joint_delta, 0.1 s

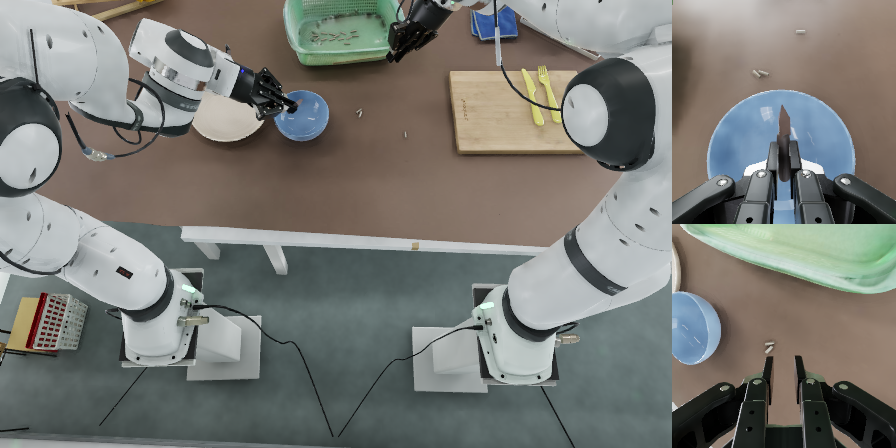R joints 17 11 2 -112 32 122 -25, 534 -108 135, -11 45 -89, 44 -77 -45, 21. L joints -29 -8 5 -148 -77 135 125, 417 126 88, 7 -76 -65, -100 -10 0, 11. Camera -199 -11 923, 37 2 -93, 5 -100 0

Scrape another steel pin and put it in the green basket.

R493425496405523483520499 L500500500500500500500489
